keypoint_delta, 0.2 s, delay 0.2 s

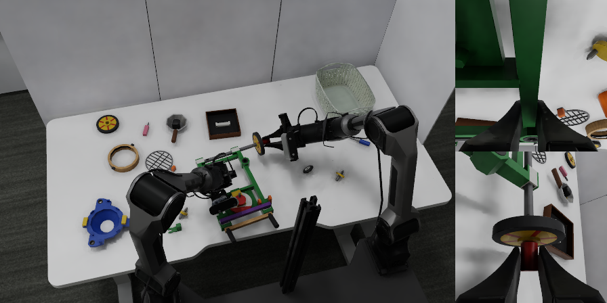R 124 1143 860, -82 54 22, -28 -69 67, 16. L -55 1147 708, -15 89 44, -93 2 -36, 12. Camera 1231, 0 81 58, 100 0 0

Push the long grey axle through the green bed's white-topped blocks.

R484498492491486501499508479 L517496506524498512502497502
